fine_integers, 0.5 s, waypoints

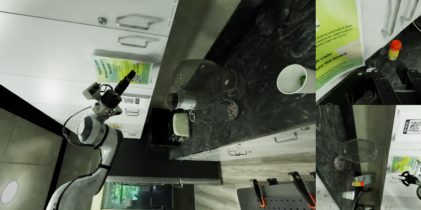R 574 -135 582, 49 -67 -56, -81 -58 -1, 31. Camera 131 -597 552, 54 83 -13, 0 -16 -99
57394,-13454,58241,21859,-11288,11603,3070

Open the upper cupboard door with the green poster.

56274,-20972,66718,25086,-6595,13020,3103
